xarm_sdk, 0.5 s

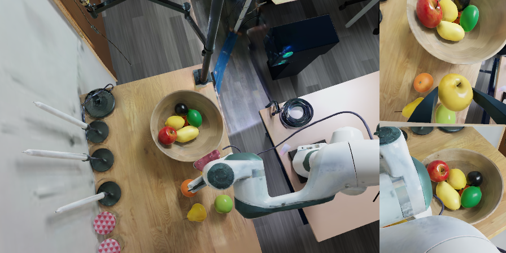R 505 -118 134, 0 1 -100, -98 -22 0, 77. Camera 580 -165 1107, -6 -17 -98, -95 32 0
arm.set_servo_cartesian([505.0, -118.0, 133.7, 179.9, 0.6, -77.2])
arm.set_gripper_position(769)

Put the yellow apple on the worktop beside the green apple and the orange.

arm.set_servo_cartesian([489.4, -87.6, 77.3, 180.0, -0.1, -79.6])
arm.set_gripper_position(723)
